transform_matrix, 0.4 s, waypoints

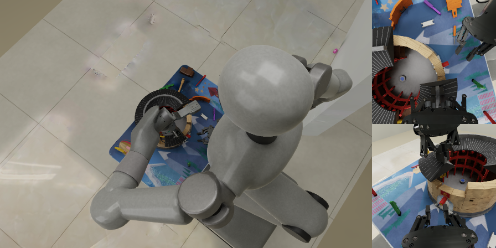R 189 -34 100, 70 63 -34, 67 -74 0, 25. L 278 19 161, -8 -26 -96, -96 26 1, 7. Camera 14 285 1431, 19 -23 -95, -78 -63 0
right matrix: 0.256 0.671 0.696 0.189 0.229 -0.741 0.631 -0.034 0.939 -0.002 -0.344 0.100; gripper: 0.025
left matrix: -0.251 -0.965 -0.078 0.278 -0.929 0.262 -0.261 0.019 0.272 0.007 -0.962 0.161; gripper: 0.007

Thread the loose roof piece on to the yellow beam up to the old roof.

right matrix: 0.259 0.658 0.707 0.191 0.222 -0.753 0.620 -0.033 0.940 -0.004 -0.342 0.096
left matrix: -0.246 -0.966 -0.075 0.281 -0.933 0.257 -0.250 0.020 0.261 0.009 -0.965 0.157; gripper: 0.000
